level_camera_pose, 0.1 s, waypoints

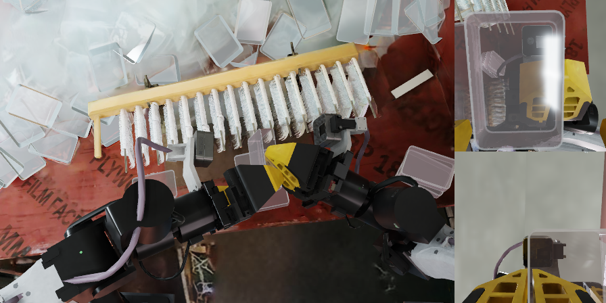R -10 641 218, -85 -36 38, -37 93 4, 2. L -28 655 178, 85 30 42, 35 -93 -5, 94. Camera 933, -11 94 33, 99 12 0
R498660304415464538463593504002 L493664294585530542535407495094

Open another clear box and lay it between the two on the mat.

R500662304415464539463593504000 L480664289581542542550414489094
